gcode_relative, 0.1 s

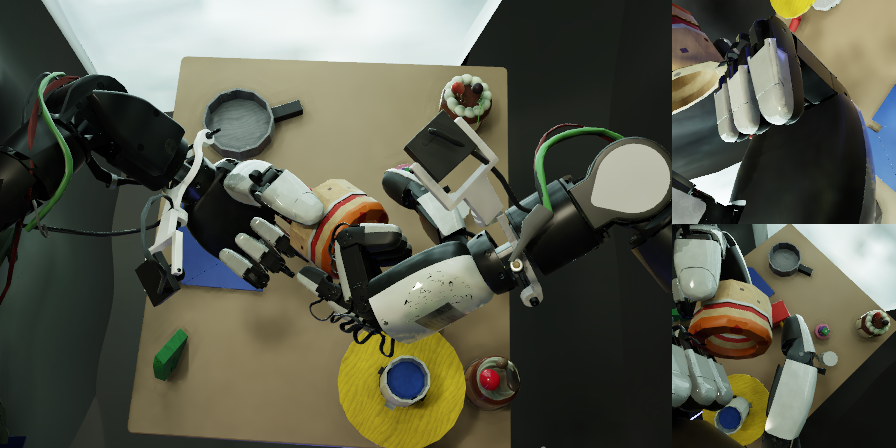R 375 -11 242, 37 31 -88, 78 -61 11, 89, tips 38 131 68, 43 14 76, 22 75 5, 35 74 -9, 46 75 -28. L 369 10 224, 7 -93 36, -12 -36 -92, 77, tips 34 -125 75, 37 -22 79, 22 -73 14, 36 -74 -2, 50 -73 -16. Camera 174 10 870, 31 -1 -95, 5 -100 3

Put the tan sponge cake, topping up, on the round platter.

T1 G91 G1 X-0.4 Y0.5 Z0.0 A0.0 B0.0 C0.0 S49.6
T1 M100 (thumb) 0.8 -3.3 0.2
T1 M100 (index) 0.6 3.2 -0.1
T2 G91 G1 X0.0 Y0.0 Z0.0 A0.0 B0.0 C0.0 S32.5
